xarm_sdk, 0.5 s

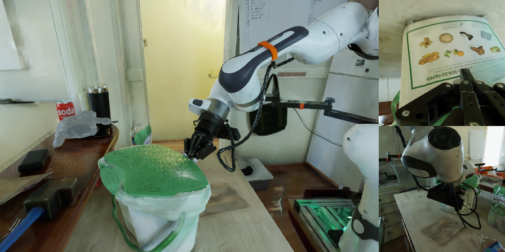R 514 -107 163, 44 58 -69, -64 74 21, 0. Camera 507 412 485, 1 -94 -35, -100 -1 -1
arm.set_servo_cartesian([514.4, -107.2, 162.8, 163.1, 44.0, -150.8])
arm.set_gripper_position(4)

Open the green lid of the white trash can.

arm.set_servo_cartesian([524.4, -104.7, 179.0, 165.1, 44.2, -150.3])
arm.set_gripper_position(2)
